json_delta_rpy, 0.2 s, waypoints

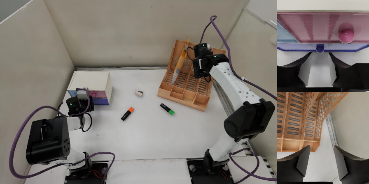R 416 -344 263, 58 -53 -61, -26 -84 48, 54. L 379 352 65, 92 -4 -40, -4 -100 1, 40. Camera -124 53 795, 62 -2 -78, -3 -100 0

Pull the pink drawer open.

{"right": {"position": {"x": 0.0, "y": -0.2, "z": -0.3}, "rotation": {"roll": 0.1, "pitch": -0.3, "yaw": 0.0}, "grip": 0.59}, "left": {"position": {"x": -82.0, "y": -11.7, "z": -9.5}, "rotation": {"roll": -1.3, "pitch": 7.1, "yaw": -1.1}}}
